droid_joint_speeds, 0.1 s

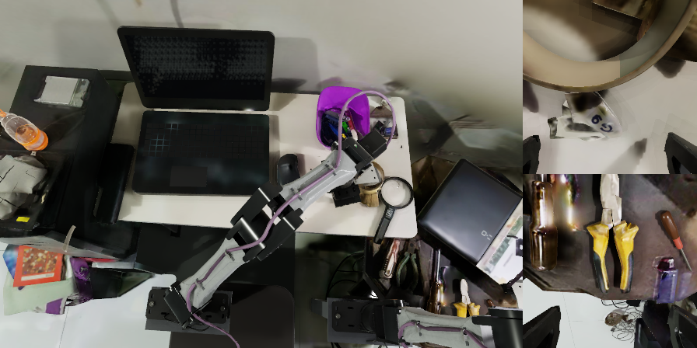R joints -88 104 65 -51 0 -87, 12 -541 151, 0 1 -100, -1 -100 -1, 72. L joints -48 141 122 -64 4 26, 333 -149 143, 3 -13 -99, -96 -28 1, 81. Camera 56 58 1003, 33 1 -94, 6 -100 1

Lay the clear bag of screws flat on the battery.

[0.00, 0.00, 0.00, 0.00, 0.00, 0.00, 0.20, 0.00, -0.01, -0.02, 0.01, 0.00, 0.00, 0.09]
